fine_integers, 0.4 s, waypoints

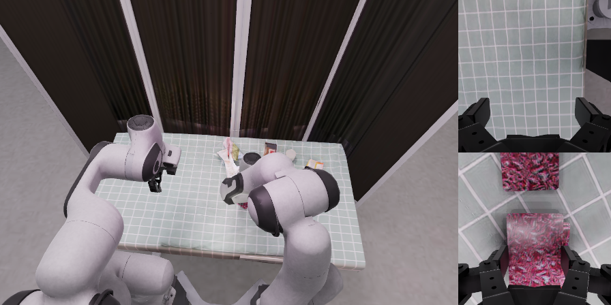R 428 -82 26, -2 1 -100, -87 49 2, 52. L 331 238 315, 2 0 -100, -100 3 -2, 85. Camera -143 -30 1227, 56 3 -83, 10 -99 3
42808,-8189,2608,15818,-26988,-306,5215,33062,23835,31470,-21805,22461,-170,8495

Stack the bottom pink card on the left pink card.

42122,-6926,3198,16039,-27020,-50,4205,33063,23835,31471,-21805,22461,-171,8493
